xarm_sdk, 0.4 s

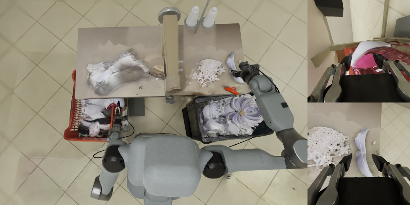R 553 -476 75, 55 -3 -84, 23 -96 18, 62. L 313 346 -201, 93 10 -35, -34 -4 -94, 59. Camera 122 51 1138, 16 1 -99, 6 -100 0
right.set_servo_cartesian([553.3, -475.6, 75.1, 168.0, -31.3, 19.6])
right.set_gripper_position(525)
left.set_servo_cartesian([312.6, 346.1, -200.7, -110.3, 0.0, -83.9])
left.set_gripper_position(503)

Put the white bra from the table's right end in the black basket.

right.set_servo_cartesian([582.5, -478.5, 33.6, 168.1, -31.4, 21.4])
right.set_gripper_position(529)
left.set_servo_cartesian([312.7, 346.1, -200.6, -110.2, 0.0, -83.9])
left.set_gripper_position(160)
